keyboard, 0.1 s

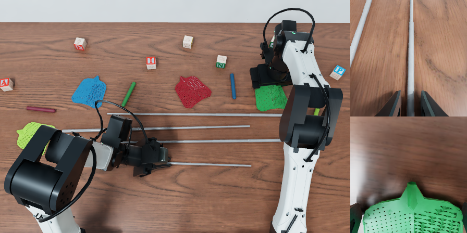R 290 880 502, -1 100 7, 99 0 11, 91. L -42 879 242, 84 55 -2, -3 1 -100, 20. Camera 893, -2 91 41, 100 2 0

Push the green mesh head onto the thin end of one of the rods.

R> x5 L> x5
